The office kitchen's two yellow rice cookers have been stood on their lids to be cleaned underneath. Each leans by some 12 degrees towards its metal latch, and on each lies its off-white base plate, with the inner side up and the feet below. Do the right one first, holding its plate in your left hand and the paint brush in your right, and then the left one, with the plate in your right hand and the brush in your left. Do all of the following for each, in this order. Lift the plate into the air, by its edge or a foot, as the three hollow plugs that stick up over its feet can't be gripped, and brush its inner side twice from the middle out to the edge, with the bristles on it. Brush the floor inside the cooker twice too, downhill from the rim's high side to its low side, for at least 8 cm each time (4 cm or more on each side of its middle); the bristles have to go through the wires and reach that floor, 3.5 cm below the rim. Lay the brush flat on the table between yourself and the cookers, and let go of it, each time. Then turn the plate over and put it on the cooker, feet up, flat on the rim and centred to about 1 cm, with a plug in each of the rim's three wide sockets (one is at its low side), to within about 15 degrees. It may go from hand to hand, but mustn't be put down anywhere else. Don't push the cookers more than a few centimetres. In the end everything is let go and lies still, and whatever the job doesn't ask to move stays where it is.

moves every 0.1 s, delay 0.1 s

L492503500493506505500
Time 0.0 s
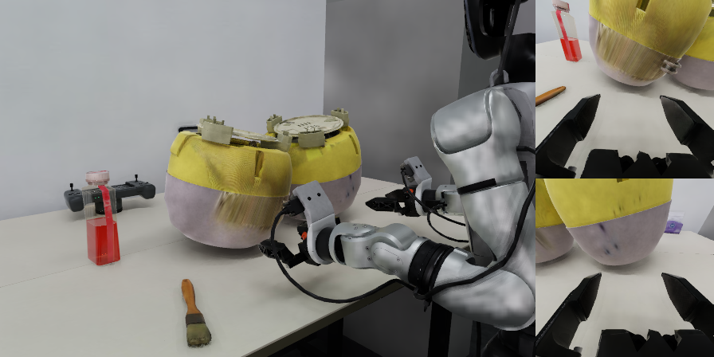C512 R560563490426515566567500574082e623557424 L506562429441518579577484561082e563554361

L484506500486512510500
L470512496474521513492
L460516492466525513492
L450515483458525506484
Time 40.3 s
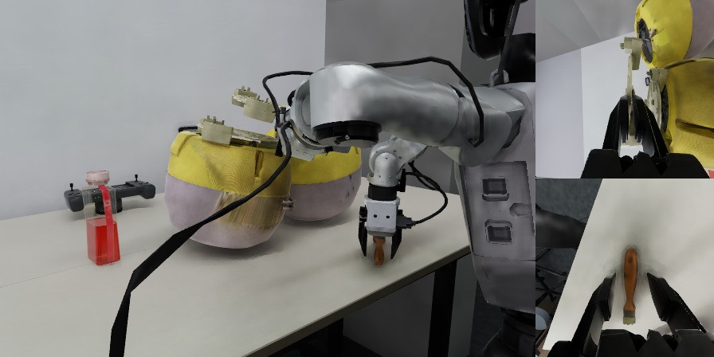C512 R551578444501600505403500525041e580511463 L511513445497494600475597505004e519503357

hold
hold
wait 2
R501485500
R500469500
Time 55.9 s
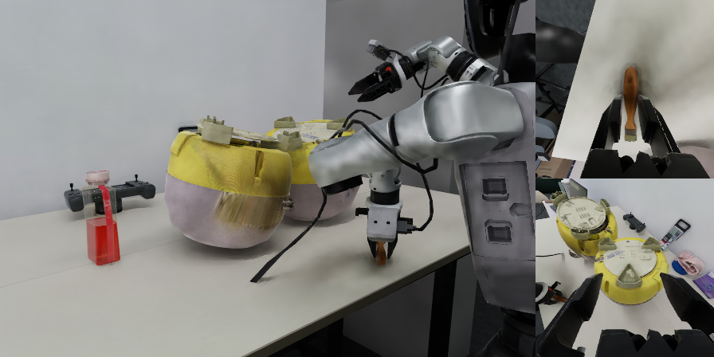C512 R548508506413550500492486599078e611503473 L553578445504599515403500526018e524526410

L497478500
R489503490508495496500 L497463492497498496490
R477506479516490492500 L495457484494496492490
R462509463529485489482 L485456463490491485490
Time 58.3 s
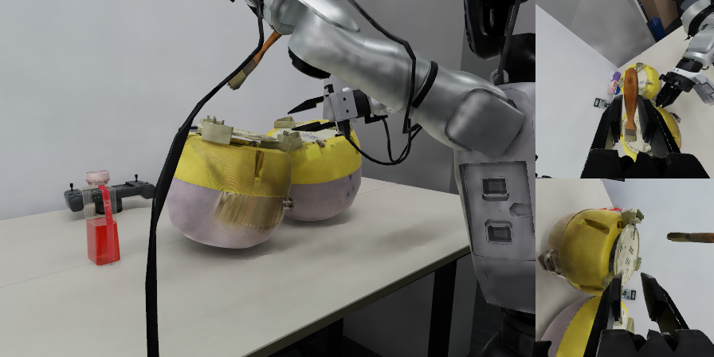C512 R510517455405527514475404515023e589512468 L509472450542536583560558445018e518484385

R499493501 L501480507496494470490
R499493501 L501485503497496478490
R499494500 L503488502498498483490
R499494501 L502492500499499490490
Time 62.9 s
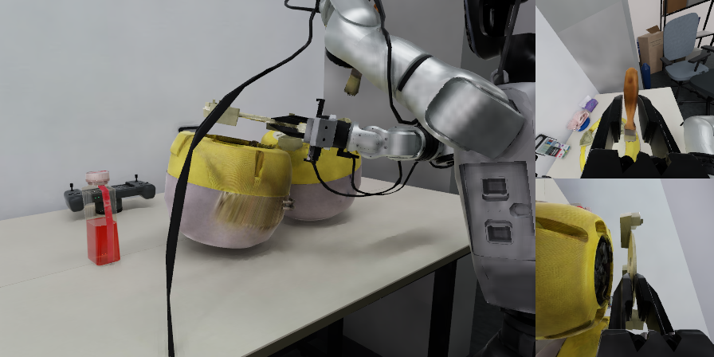C512 R506517462403481518520402502004e592526465 L552471485559521578573528437018e530482409

R559499526513489510497 L497497499
R565500526514491506497 L497497499
R567500525514493503497 L497497500
R567496522520496496497 L497497500
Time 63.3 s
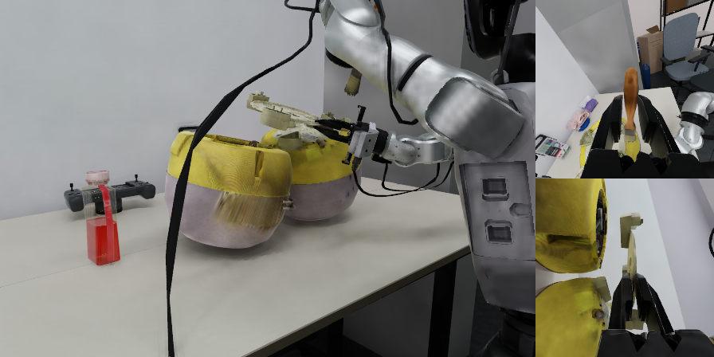C512 R529520476404475508524404487004e617521470 L553471485559521578572529437018e530482409

R566493521527499491497 L496497500
R557491515517499486497 L497497499
R548494509502498482497 L497497499
R535495503492499485497 L497497499
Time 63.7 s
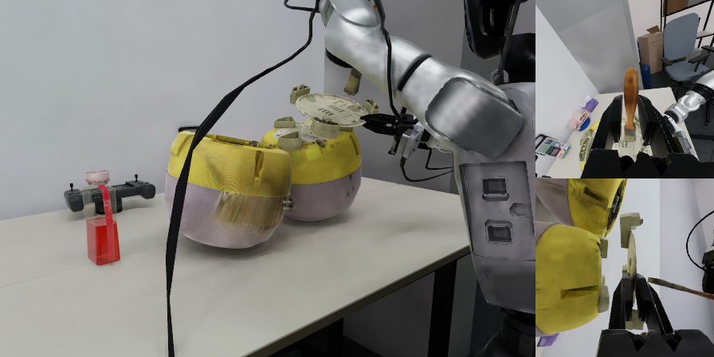C512 R551518484400491503507407464004e635507465 L553471485559521578572529437018e530482409

R527497502488501488497 L496497500
R513497500491501495497 L496497500
R505497501495501499497 L497497500
R500498501 L497497500
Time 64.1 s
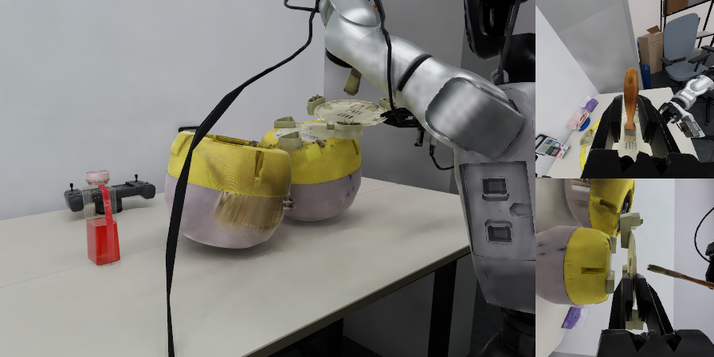C512 R558517484400502504497404473004e640499460 L552470485559521578573528437018e530482409

R501498502 L497497500
R501498502 L497497499
R501498503 L497498499
R501498504 L498498499
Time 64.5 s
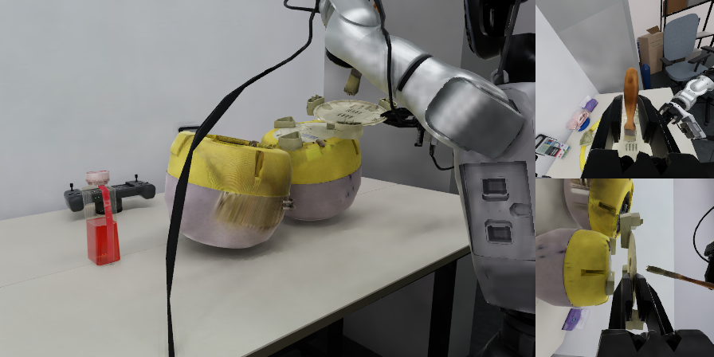C512 R558517484400502504497404473004e640499460 L553471485559521578572528437018e530482409

R501498504 L497497500
R501498503 L496497500
R501498503 L496497500
R501498503 L497497499
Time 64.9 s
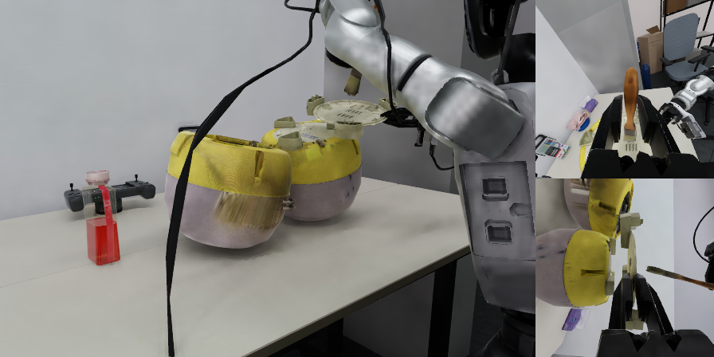C512 R558517484400502504497404473004e640499460 L553471485559521578572528437018e530482409

R501498503 L497497499
R501498503 L497497499
R501499503 L496497500
R501499502 L496497499
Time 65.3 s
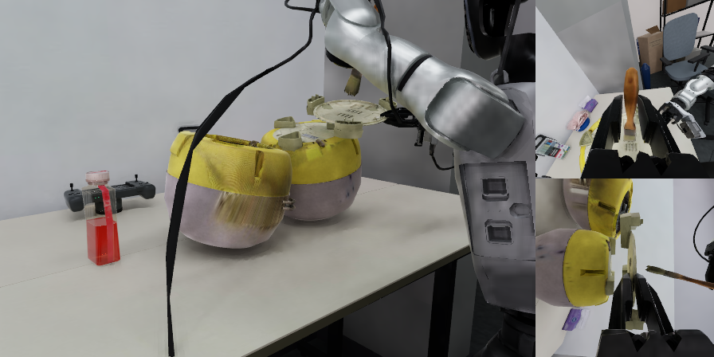C512 R558517484400502504497404473004e640499460 L553470485559521578572528437018e530482409

R501499502 L496498500
R501499502 L497498500
R501499503 L497499500
R501499503 L498499500
R501499502 L498499500
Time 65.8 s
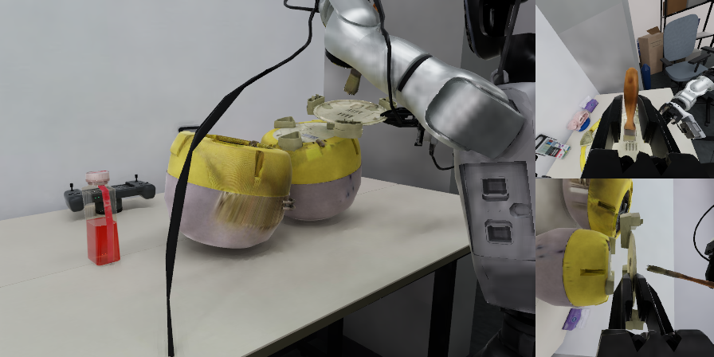C512 R558517484400501504498404473004e640499460 L552470484559520578573528437018e530482409

L498499500
R501500502 L497499500
R501500502 L503505504500498498490
L509512509499498497490
L509517509500499497490
L506518507
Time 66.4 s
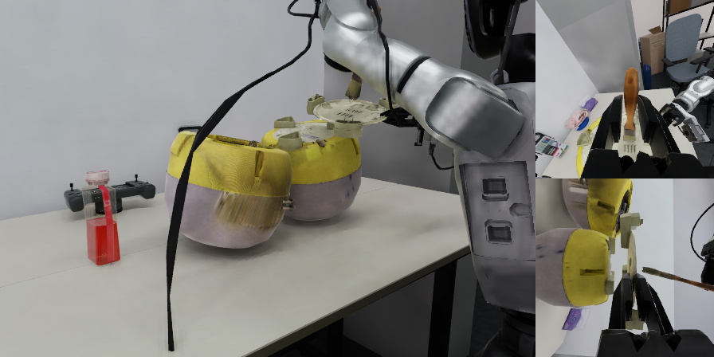C512 R558517484400501504498404473004e640499460 L554475487558520579574526438018e528484410

L503517505
L502513504
L491508496
R500497499 L480507490
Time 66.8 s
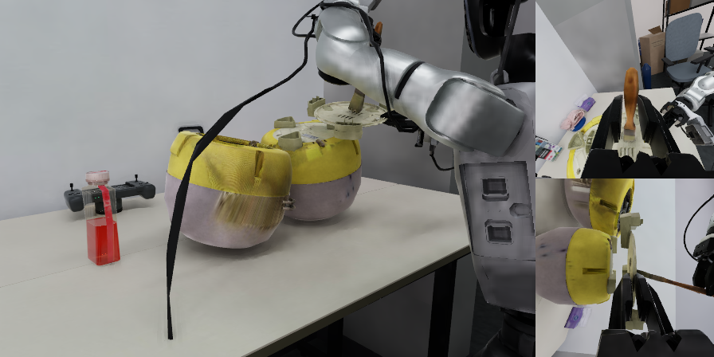C512 R558518485400503505496403474004e640499460 L555480488559518579574527438018e525488409

R500496499 L473507485
R500496500 L472508484
R500497500 L472509484
R500497500 L472509485
